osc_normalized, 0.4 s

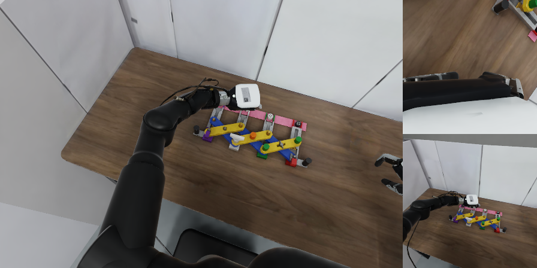R 415 -347 132, 14 31 -94, 79 53 30, 37, tips -47 130 169, -44 183 167, -39 122 101, -55 121 97, -76 122 92. L 582 82 30, 28 -6 -96, 20 -97 12, 18, tips 28 139 173, 26 173 173, 27 120 107, 46 120 106, 67 124 106. Camera 56 99 807, 42 13 -90, 31 -95 0

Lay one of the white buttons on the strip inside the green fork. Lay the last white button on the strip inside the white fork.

[0.000, 0.000, 0.000, 0.000, 0.000, 0.000, 0.05, 0.000, 0.000, 0.000, 0.000, 0.000, 0.000, 0.000, 0.000, 0.000, 0.000, 0.000, 0.000, 0.000, 0.000, 0.000, 0.002, -0.002, -0.038, -0.001, 0.001, 0.001, 1.00, -0.001, 0.006, -0.002, 0.000, 0.000, 0.000, 0.000, 0.000, 0.000, 0.000, 0.000, 0.000, 0.000, 0.000, 0.000]
